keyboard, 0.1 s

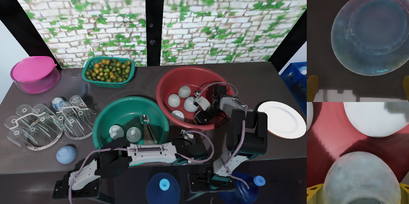R 264 824 467, -22 94 25, 77 1 64, 74. L 132 842 284, 14 88 46, 95 2 -32, 93. Camera 865, -1 82 57, 100 1 0

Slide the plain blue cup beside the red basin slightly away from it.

R> x41
